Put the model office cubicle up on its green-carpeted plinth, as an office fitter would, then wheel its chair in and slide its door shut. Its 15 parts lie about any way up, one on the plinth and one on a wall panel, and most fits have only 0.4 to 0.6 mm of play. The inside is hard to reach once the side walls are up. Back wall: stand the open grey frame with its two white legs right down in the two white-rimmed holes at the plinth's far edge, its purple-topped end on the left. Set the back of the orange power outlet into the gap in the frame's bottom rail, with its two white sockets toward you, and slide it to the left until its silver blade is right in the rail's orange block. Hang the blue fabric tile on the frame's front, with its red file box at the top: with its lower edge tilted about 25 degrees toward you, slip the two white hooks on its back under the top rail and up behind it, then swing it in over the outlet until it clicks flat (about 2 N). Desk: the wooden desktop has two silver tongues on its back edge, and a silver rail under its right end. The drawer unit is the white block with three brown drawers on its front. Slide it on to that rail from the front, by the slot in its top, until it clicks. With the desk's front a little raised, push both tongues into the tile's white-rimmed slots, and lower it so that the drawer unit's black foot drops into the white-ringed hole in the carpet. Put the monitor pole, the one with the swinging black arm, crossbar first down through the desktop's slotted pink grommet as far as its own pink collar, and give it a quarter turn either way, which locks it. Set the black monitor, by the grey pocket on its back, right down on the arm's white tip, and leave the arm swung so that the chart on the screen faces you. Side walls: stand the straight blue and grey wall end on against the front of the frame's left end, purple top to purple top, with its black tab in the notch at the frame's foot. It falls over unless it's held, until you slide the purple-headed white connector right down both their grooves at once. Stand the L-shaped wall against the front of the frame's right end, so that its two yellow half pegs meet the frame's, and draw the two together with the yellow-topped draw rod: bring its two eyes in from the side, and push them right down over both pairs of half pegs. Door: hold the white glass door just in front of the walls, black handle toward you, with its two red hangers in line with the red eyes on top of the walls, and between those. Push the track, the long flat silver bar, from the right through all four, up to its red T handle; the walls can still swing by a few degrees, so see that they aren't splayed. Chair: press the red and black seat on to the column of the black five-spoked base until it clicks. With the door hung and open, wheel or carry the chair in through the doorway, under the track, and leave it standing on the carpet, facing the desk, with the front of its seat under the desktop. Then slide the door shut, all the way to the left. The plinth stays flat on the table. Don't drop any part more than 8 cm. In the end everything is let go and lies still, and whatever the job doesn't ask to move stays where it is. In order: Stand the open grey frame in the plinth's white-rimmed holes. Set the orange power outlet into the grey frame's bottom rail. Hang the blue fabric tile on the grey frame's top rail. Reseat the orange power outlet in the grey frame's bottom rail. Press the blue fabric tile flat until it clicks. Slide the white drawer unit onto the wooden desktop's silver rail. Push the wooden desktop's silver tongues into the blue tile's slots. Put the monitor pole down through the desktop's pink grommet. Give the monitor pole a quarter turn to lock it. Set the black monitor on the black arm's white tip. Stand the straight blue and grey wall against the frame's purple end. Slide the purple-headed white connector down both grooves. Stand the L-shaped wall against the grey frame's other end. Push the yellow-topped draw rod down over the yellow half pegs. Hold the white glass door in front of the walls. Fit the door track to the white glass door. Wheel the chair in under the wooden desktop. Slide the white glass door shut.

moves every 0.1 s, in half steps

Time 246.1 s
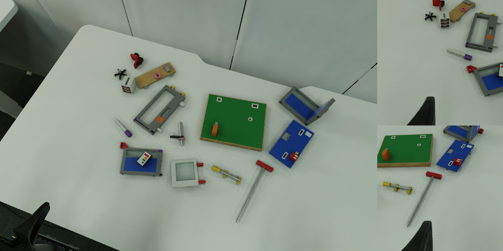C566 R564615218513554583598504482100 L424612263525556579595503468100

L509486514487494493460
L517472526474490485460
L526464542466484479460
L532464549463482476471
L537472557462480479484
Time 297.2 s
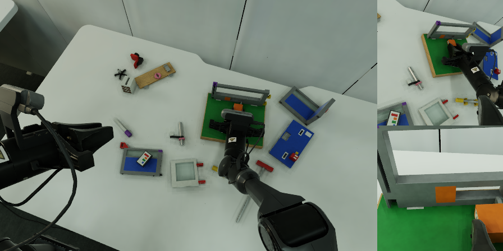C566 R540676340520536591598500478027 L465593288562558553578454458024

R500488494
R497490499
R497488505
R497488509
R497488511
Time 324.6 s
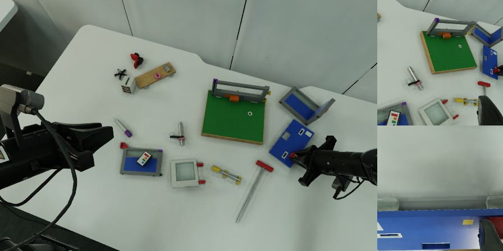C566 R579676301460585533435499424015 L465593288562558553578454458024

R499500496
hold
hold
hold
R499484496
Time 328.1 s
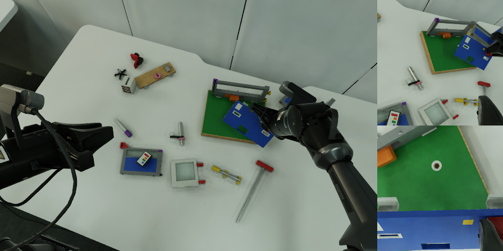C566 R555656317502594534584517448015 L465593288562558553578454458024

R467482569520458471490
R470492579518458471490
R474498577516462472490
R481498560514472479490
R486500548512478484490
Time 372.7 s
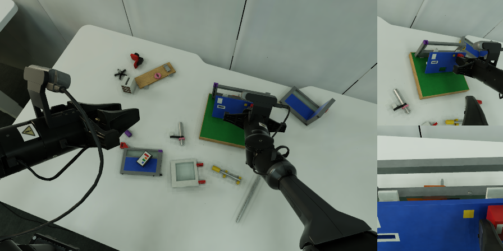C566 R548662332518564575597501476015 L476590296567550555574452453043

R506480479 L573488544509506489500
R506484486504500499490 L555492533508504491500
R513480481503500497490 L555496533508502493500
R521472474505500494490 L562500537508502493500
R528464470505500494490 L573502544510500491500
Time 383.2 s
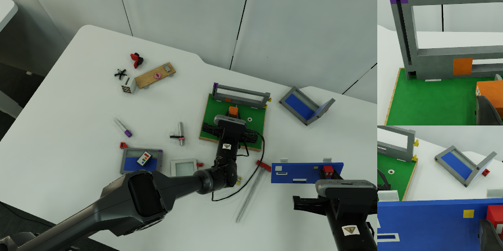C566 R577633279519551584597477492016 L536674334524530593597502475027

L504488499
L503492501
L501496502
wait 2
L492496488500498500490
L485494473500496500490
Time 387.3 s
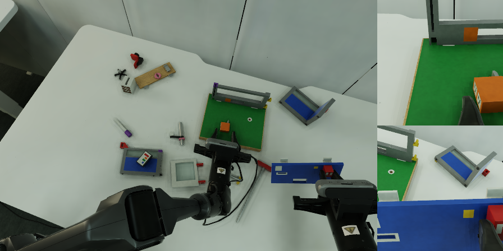C566 R577633279519551584597477492016 L529674317519528594598502480047

L494476456503502497500
L497464463504506492500
L499456471505510490500
L508440472510520486500
L518426469514528483500
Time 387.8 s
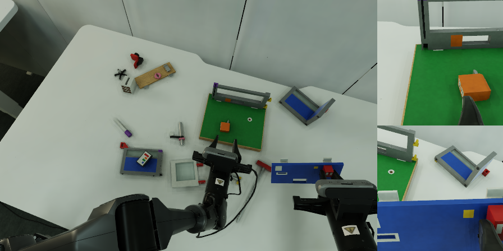C566 R577633279519551584597477492016 L528669310525525593597500474047

L528418476514536479500
L536414487516540476500
L538418515518542477500
L537422539521542479500
L530430555520542483500
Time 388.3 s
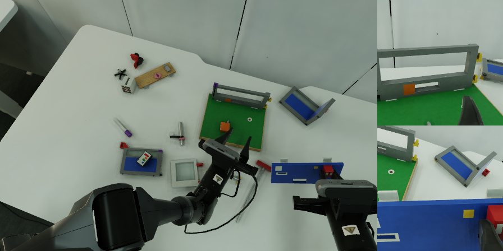C566 R577633279519551584597477492016 L536654309553510584585492448047

L528436556520544485500
L521442548519546488500
L515450541518548490500
L506458532515548495500
L500462525516548497500
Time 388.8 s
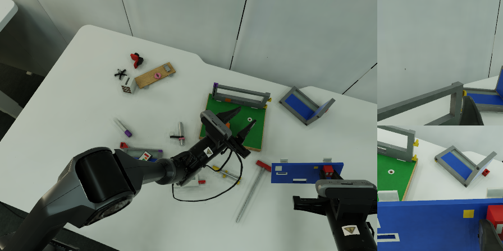C566 R577633279519551584597477492016 L539646320579497561561495421047

L489472518513548502500
L479480513512550505500
L464494507509548510500
L457502503507548515500
L445514499506546519500
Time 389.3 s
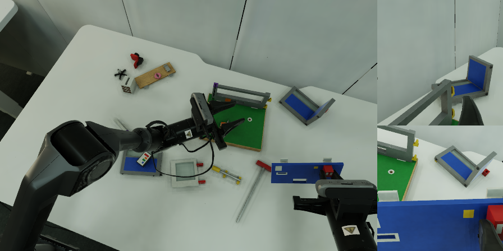C566 R577633279519551584597477492016 L532647322595500531531503405047

L436522497503544522500
L431536495500542525500
L433546494498540528500
L455558497496538528500
L475568500495534529500
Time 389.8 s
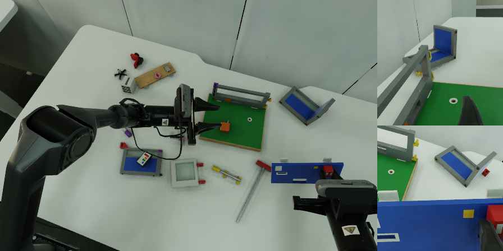C566 R577633279519551584597477492016 L520655322599516501500506400047

L487566504493524525500
L495560504495516523500
L497552509497510518500
L498544513497506516500
L499538515498504513500
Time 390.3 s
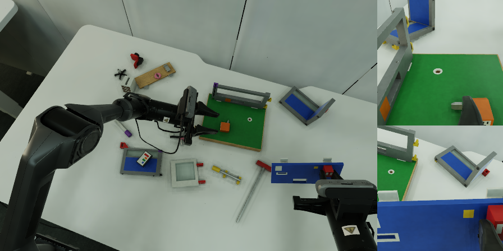C566 R577633279519551584597477492016 L520665322595528488486503401047

L498532513497502511500
L498528513499502509500
L498526513499502509500
L498524513499500509500
L498524513499500509500
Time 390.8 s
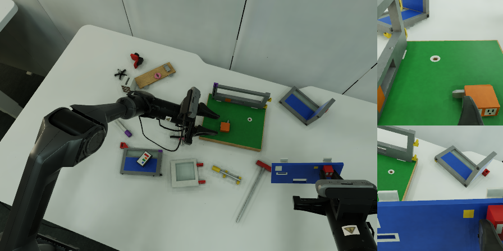C566 R577633279519551584597477492016 L521669323593533484482502402047

L498518513499500509500
L497514511500498506500
L497508509
L495506512
L495506512
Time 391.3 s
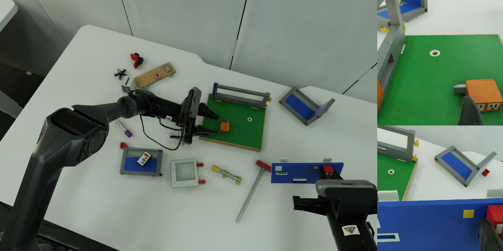C566 R577633279519551584597477492016 L521670323592535483481501402047

L495506512
L496506508
L497504505
L497502505
hold
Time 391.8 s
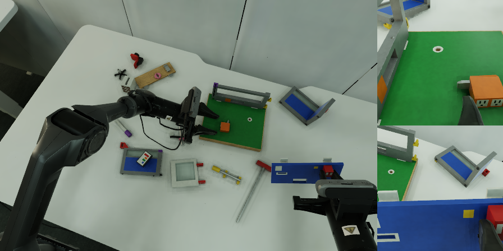C566 R577633279519551584597477492016 L521671324592536484482502402047

hold
hold
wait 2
L510504499
L518508498500498500500
L516508499
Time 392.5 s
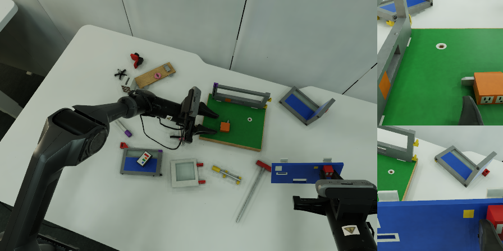C566 R577633279519551584597477492016 L521672325592536485483502401047

L520506498
L522502495
L521502493
L521502493
L521502493
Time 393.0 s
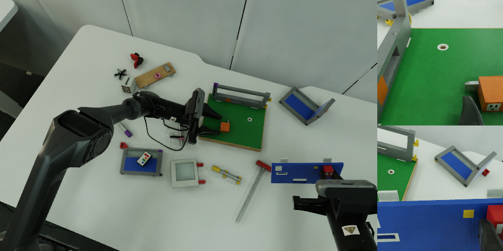C566 R577633279519551584597477492016 L524674324592537485484502401047

L522502495
L517500495
L511500496
L507498496
L505498496
L507498496
L507498496
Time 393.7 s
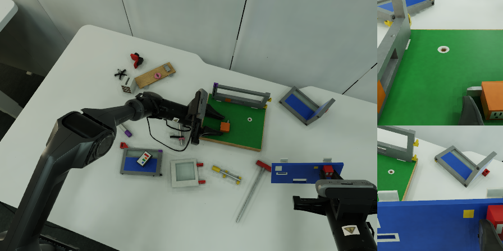C566 R577633279519551584597477492016 L526674324592536485484501401047

L505498496
L503498497
hold
L500500500500500500460
L500500500500500500460
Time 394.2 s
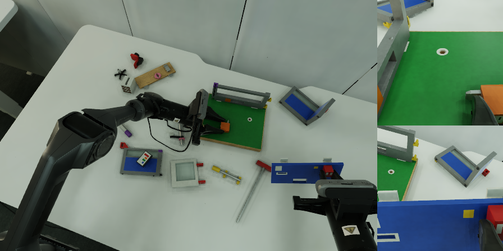C566 R577633279519551584597477492016 L526674324592536485484501401030

L500500500500500500467
L500500500500500500473
L500500500500500500473
L500500500500500500473
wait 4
L500484500
L500470500
L500456500501498496490
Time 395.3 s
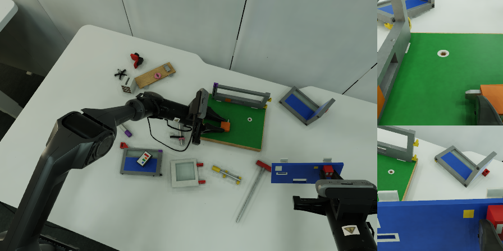C566 R577633279519551584597477492016 L526673324592536486484501401028

L497444499502496493490
L495434497504494486490
L493426498506490479490
L486408502512484471490
L480392504514480464490
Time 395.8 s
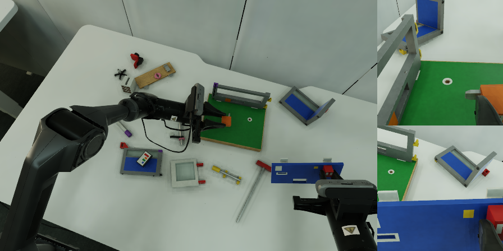C566 R577633279519551584597477492016 L525661323596527494492505400028

L485388513518474463490
L493390519520472462490
L511402528518468465490
L526412529516466465490
L540420527515464468490
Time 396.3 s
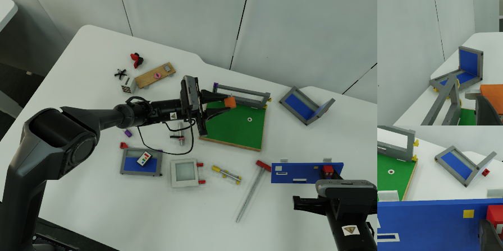C566 R577633279519551584597477492016 L526645328599506516515514402028

L544424528514464470490
L539430530512462471490
L533436531511460474490
L525444532507456477490
L520456529504454480490
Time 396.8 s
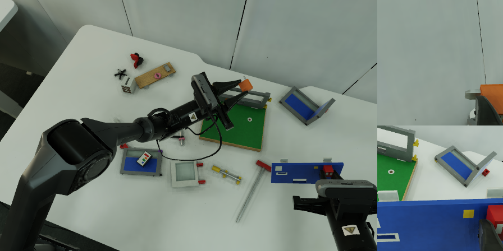C566 R577633279519551584597477492016 L536633334589486544546514412028

L512472525499454484490
L509482522496454489490
L503494516493454492490
L499502511489454493490
L493514504486454496490
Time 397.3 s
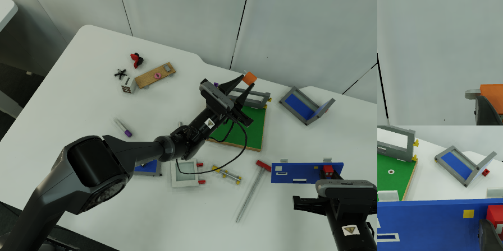C566 R577633279519551584597477492016 L538631336568484571573506431028

L491524497483456499490
L486534488480458504490
L486542481478458505490
L484550476475462508490
L485558471474464510490
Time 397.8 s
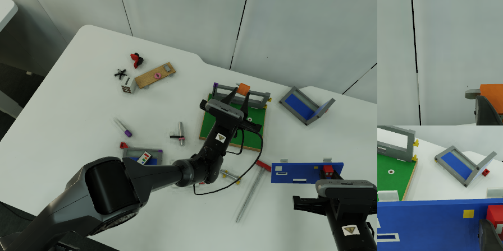C566 R577633279519551584597477492016 L536640332545498590590499455028

L488570481471466513490
L493580492469468514490
L496558499478480511490
L503558510480486510490
L512562519480488509490
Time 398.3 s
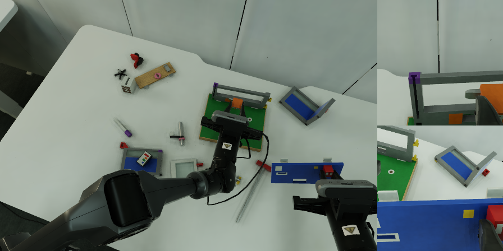C566 R577633279519551584597477492016 L535654331527518594596499472028

L515566522478488511490
L515564522480492509490
L513554521483496507490
L512540519489498506490
L508528518493498504490
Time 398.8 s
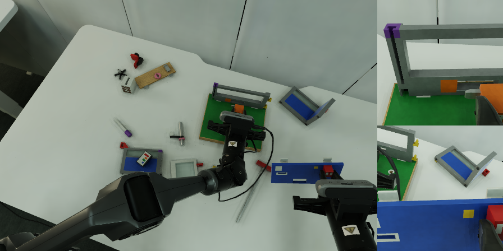C566 R577633279519551584597477492016 L539667333522532592597500477028

L504520520495498504490
L504514520
L504510520
L504508520500502500490
L504506518
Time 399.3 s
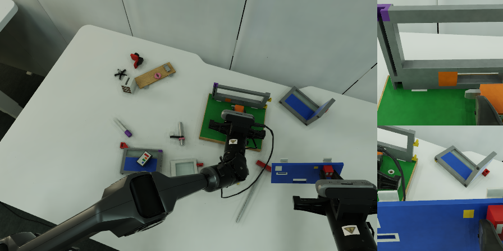C566 R577633279519551584597477492016 L540671335521535591597500477028

L504506518498500501490
L504502518
L502498514
L499496511
L499494509
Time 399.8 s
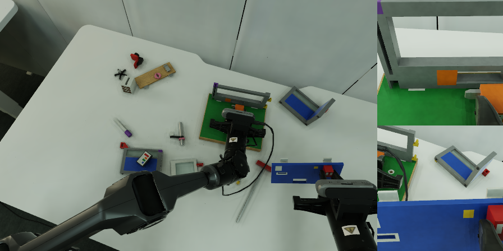C566 R577633279519551584597477492016 L541672336521537591598499478027

L499494509
L499494509
L499494509
L500494506
L502494506
L503494501
hold
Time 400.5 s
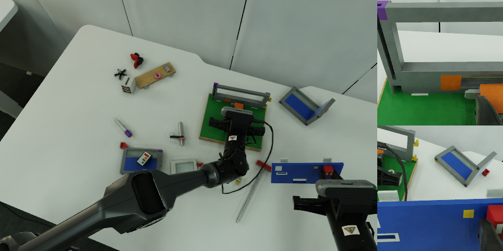C566 R577633279519551584597477492016 L541672337520536591598500478027

hold
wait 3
L501502502
L500502506501502502490
L501502508
L503502510
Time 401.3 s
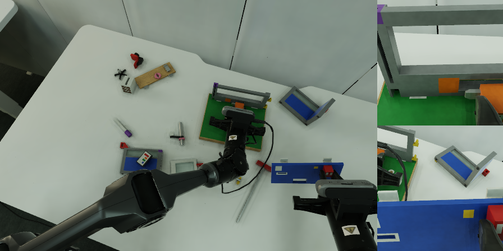C566 R577633279519551584597477492016 L541672338521536591597501477027

L501500510
L503500510
L502502506
L501502504
hold
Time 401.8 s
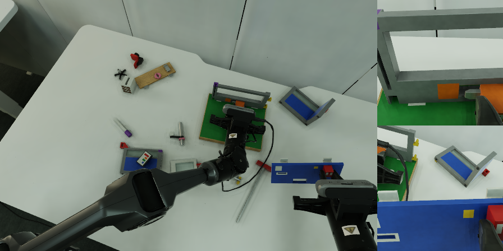C566 R577633279519551584597477492016 L541672339522535591597502476027

hold
hold
hold
L500502506
L499500511
L500500513
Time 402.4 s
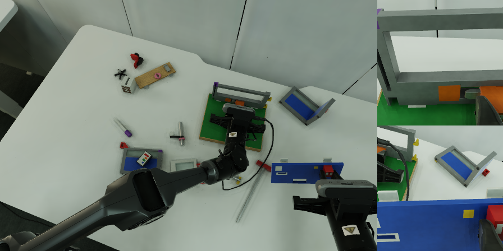C566 R577633279519551584597477492016 L541672340522536591597501477027

L502500514
L501500510
L501500504
hold
hold
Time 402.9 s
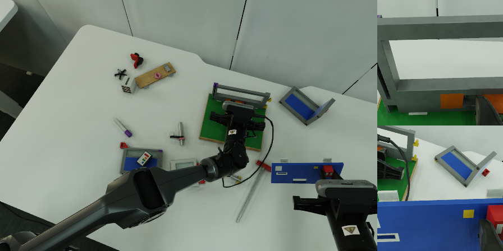C566 R577633279519551584597477492016 L542672342521536591597501477027

hold
L496498501
L490498503499500498490
L492498502
L494498502
hold
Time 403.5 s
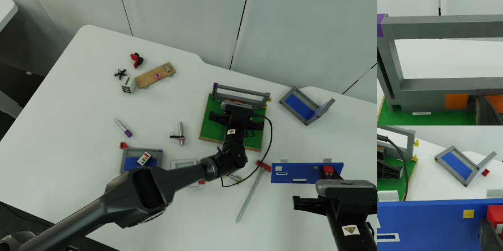C566 R577633279519551584597477492016 L541672342521536591597500477027

hold
hold
L494498500
L489498504500498500490
L485498505
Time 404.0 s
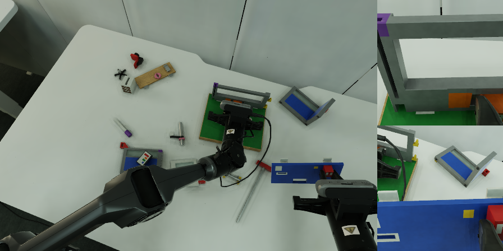C566 R577633279519551584597477492016 L540672342521536591597500477027

L483498505502496499490
L487500504
L490498503
L492498502
L492498502
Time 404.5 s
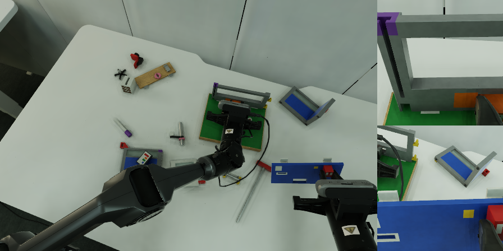C566 R577633279519551584597477492016 L539672343521536591597500477027

L492498502
L492498502
L492500502
L495500504
L497498503
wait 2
L498500501500500500514
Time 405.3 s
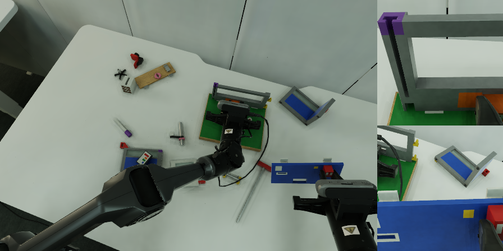C566 R577633279519551584597477492016 L538672343520536591598500478028

L498500501500500500511
L499500503500500500508
L502498499
L505496496
L505496496
L501492485
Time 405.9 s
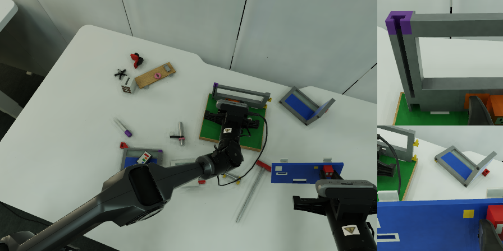C566 R577633279519551584597477492016 L537672343519536591598501479037

L499488471
L496484461
L498480454
L501470456501502496500
L504462459500504494500
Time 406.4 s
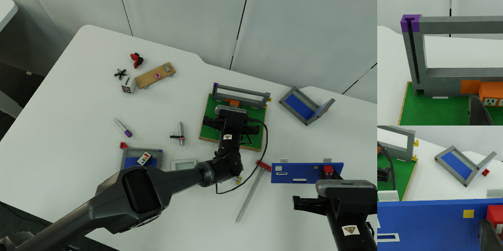C566 R577633279519551584597477492016 L536668337520536591598500479037

L503446457499506492500
L501432456499508490500
L502440460499508490500
L500436460498508488500
L497436457498510486500
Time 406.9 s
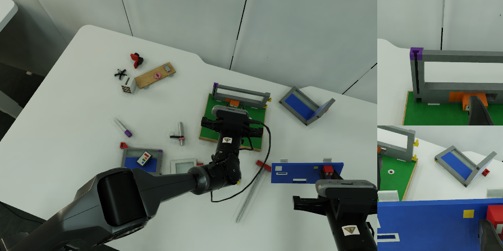C566 R577633279519551584597477492016 L534655330525534590597493475037

L493432452498512486500
L501452462497510490500
R491500526499502504490 L504450472494512487500
R481500554501506508490 L502442479491516484500
R474496576504508511490 L498428480490518480500
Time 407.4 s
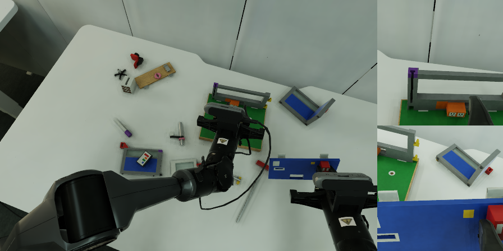C566 R576634281519553583597479491016 L533642324533533588594485470037

R480490557504506507490 L500448485493514485500
R478496555504506507490 L496448495493514485500
R471502562502506508490 L496446499491516484500
R462508573501506510490 L494432500488520483500
R471502553501504508490 L496448499491516486500
